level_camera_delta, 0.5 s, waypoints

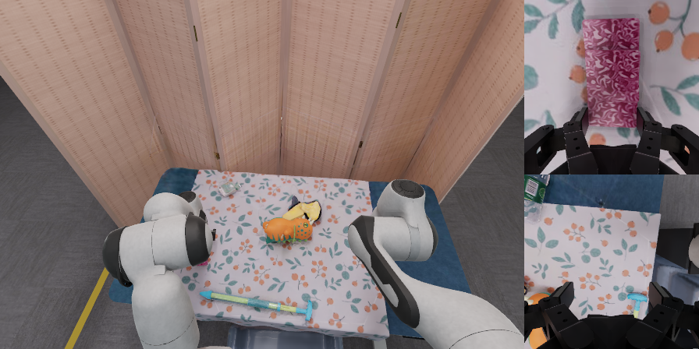R 316 833 390, 0 100 -2, -5 -2 -100, 85. L -287 1117 589, 0 100 -1, -100 0 -1, 52. Camera 1134, -2 75 66, 100 2 0

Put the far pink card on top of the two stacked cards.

L500487491500500500494
